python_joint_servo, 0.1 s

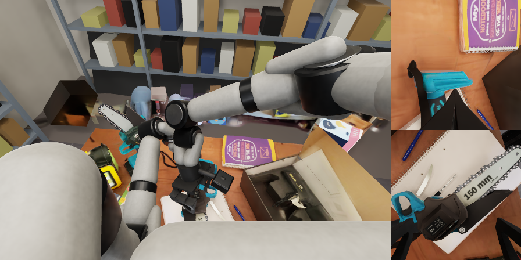R joints -71 -7 -96 -69 -62 -75 -29, 308 50 181, -24 -23 -94, -87 48 11, 89. L joints 4 2 -2 -108 35 86 1, 495 45 124, 24 -56 -79, -16 -83 54, 0. Torso joints 709. Base. Camera 62 62 702, 70 0 -72, 0 -100 0
right.servo_j([-1.248, -0.124, -1.676, -1.208, -1.084, -1.305, -0.500])
right.gripper.move(0.089)
left.servo_j([0.070, 0.032, -0.041, -1.881, 0.612, 1.502, 0.014])
left.gripper.move(0.000)
torso.move(0.709)
base.move(0.000, 0.000, 0.000)

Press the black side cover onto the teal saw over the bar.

right.servo_j([-1.290, -0.116, -1.680, -1.235, -1.056, -1.299, -0.500])
right.gripper.move(0.090)
left.servo_j([0.079, 0.063, -0.053, -1.922, 0.616, 1.495, 0.005])
